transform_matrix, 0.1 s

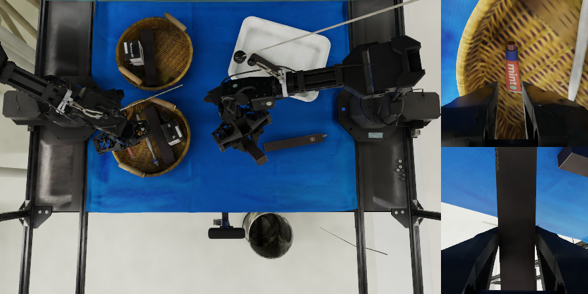R -129 -70 130, -44 -27 -86, 51 -86 0, 27. L -115 289 57, -6 18 -98, 38 -90 -19, 18. Camera -235 11 958, 12 -1 -99, 0 -100 1
right matrix: 0.735 0.515 -0.441 -0.129 0.440 -0.857 -0.268 -0.070 -0.516 0.004 -0.857 0.130; gripper: 0.027
left matrix: 0.921 0.384 -0.059 -0.115 0.388 -0.904 0.181 0.289 0.016 -0.190 -0.982 0.057; gripper: 0.018

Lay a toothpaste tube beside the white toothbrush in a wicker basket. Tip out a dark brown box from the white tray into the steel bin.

right matrix: 0.763 0.519 -0.385 -0.154 0.465 -0.855 -0.231 -0.089 -0.449 -0.002 -0.894 0.137; gripper: 0.000
left matrix: 0.917 0.393 -0.062 -0.110 0.398 -0.904 0.154 0.272 0.005 -0.166 -0.986 0.096
